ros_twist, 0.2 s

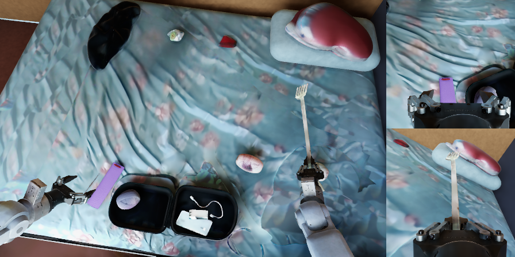R 645 -466 161, 88 -15 -44, 6 -90 42, 13. L 399 343 227, 61 -28 -74, -42 -91 0, 87. Camera 141 -80 1251, 46 7 -89, 15 -99 0

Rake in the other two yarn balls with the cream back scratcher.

right_twist: {linear: {x: -0.052, y: 0.065, z: -0.126}, angular: {x: 0.97, y: 0.04, z: -0.94}}
right_gripper: {position: 0.000}
left_twist: {linear: {x: 0.000, y: 0.000, z: 0.000}, angular: {x: 0.00, y: 0.00, z: 0.00}}
left_gripper: {position: 0.087}
